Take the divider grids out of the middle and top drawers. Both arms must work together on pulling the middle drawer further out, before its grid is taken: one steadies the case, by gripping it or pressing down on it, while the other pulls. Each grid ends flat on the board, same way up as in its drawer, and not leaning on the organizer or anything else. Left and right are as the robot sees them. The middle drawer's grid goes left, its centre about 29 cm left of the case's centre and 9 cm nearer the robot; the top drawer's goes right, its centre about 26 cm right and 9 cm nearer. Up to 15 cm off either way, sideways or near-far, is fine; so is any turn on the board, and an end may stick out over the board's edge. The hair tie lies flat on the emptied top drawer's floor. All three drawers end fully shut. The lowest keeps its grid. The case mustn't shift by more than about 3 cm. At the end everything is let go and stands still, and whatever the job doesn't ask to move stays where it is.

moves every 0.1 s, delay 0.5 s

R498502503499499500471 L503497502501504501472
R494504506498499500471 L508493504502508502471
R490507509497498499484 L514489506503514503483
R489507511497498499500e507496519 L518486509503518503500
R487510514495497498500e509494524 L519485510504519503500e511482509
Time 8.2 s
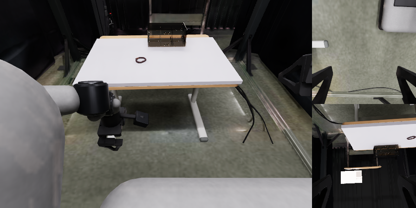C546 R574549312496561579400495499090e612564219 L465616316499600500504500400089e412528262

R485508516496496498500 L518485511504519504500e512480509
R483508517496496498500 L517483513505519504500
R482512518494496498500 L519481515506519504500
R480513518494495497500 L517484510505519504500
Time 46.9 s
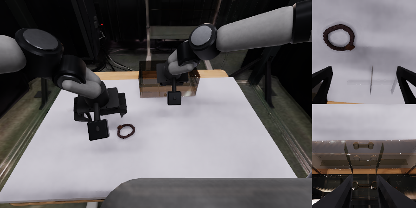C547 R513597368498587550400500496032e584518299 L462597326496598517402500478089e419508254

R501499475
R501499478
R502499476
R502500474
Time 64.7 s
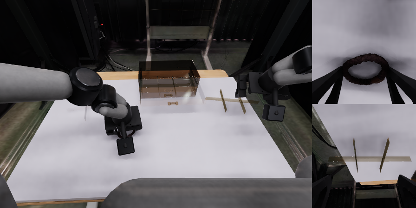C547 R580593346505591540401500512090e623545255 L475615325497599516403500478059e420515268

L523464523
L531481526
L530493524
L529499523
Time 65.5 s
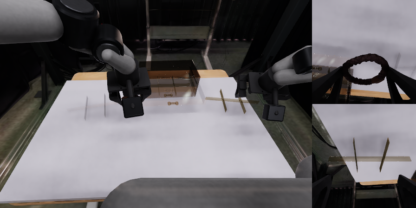C547 R580593346505591540401500512090e623545255 L483585333496598517402500479059e424506267

L529498523
L528498521
L522506516
L515512511
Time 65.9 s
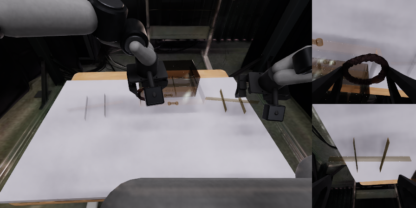C547 R580593346505591540401500512090e623545255 L494586342496599517402500478059e430509280

L509514509
L504506506
L501505503
L500506503
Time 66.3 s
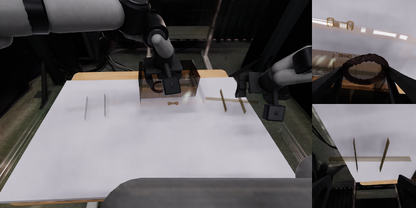C547 R580593346505591540401500512090e623545255 L505586351496599517402500478059e437513290

L501508503
L500507502
L500504502
L500503503
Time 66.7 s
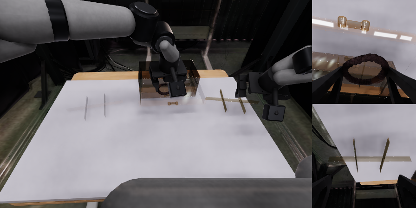C547 R580593346505591540401500512090e623545255 L508591353496599516402500478059e440517294

L500504503
L499504502
L500504502
L500503502
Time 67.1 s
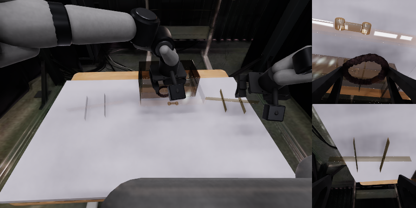C547 R580593346505591540401500512090e623545255 L508594353496599516402500478059e440518295

L500501502
L500499502
L500498503
L500498503
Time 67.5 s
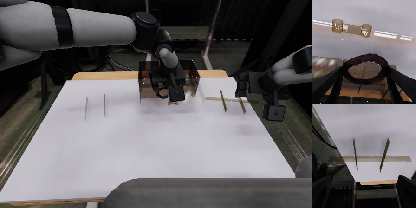C547 R580593346505591540401500512090e623545255 L508596354496599516402500478059e440519295

L500498502
L500498501
hold
L500499500500500500526
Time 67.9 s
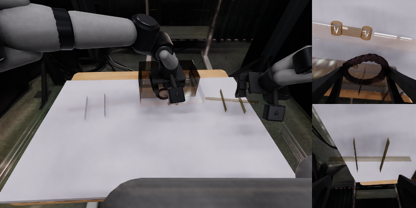C547 R580593346505591540401500512090e623545255 L508597354496599516402500478059e440520295

L500500500500500500526
L500500500500500500517
hold
hold
hold
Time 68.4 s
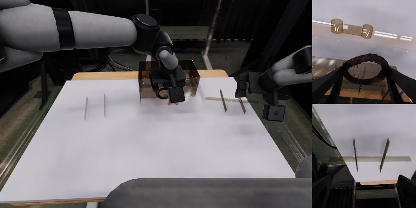C547 R580593346505591540401500512090e623545255 L508597354496599516403500477063e440520295

hold
L500487500503501500500
L500475499506503501500
L504473487510505502500
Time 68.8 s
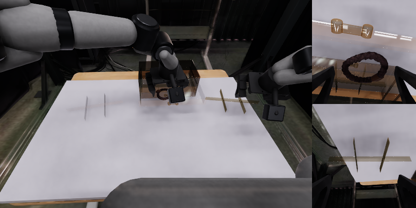C547 R580593346505591540401500512090e623545255 L508597354496599516403500477083e440519295

L507478476512505502500
L506488474508504502500
L505495475508503501500
L506500473510503501500
L510505464509505502500
L508515481509505502500
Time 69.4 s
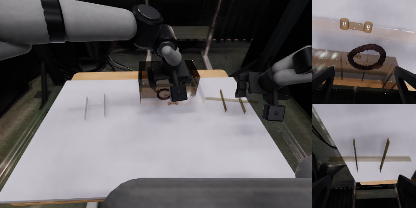C547 R580593346505591540401500512090e623545255 L510590351496596526402501482083e439515292

L503527498510505502500
L500527503508504501500
L501516513502502500500
L500503530
